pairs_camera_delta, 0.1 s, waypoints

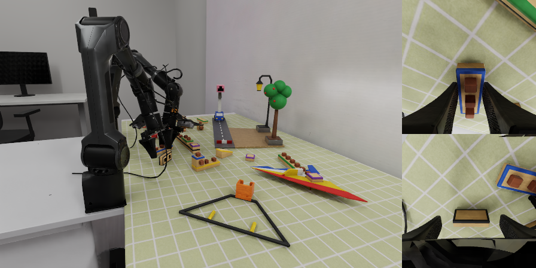R -141 56 786, 24 96 17, 36 -25 90, 95. L -143 42 904, -17 98 7, 81 18 -56, 31. Camera 319, 1 -96 -28

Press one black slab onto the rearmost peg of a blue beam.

R: position x=+4 y=+13 z=+2 rotation rx=+1.3 ry=+1.1 rz=+0.4 grip=-1 | L: position x=-2 y=+3 z=+0 rotation rx=+0.2 ry=+0.1 rz=+0.1 grip=-31
